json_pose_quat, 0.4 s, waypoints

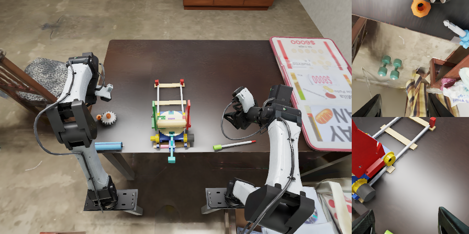R 283 -233 239, 56 51 -66, 68 -73 2, 59. L 396 391 155, -2 47 -88, -96 -25 -11, 43. Camera -98 -2 843, 51 -2 -86, -2 -100 2
{"right": {"position": [0.283, -0.233, 0.239], "rotation": [0.145, -0.846, -0.337, -0.387], "gripper": 0.059}, "left": {"position": [0.396, 0.391, 0.155], "rotation": [0.188, -0.776, 0.582, 0.154], "gripper": 0.043}}

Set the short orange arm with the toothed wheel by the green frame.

{"right": {"position": [0.288, -0.228, 0.244], "rotation": [0.170, -0.834, -0.341, -0.398], "gripper": 0.060}, "left": {"position": [0.387, 0.295, 0.101], "rotation": [0.251, -0.638, 0.690, 0.233], "gripper": 0.042}}
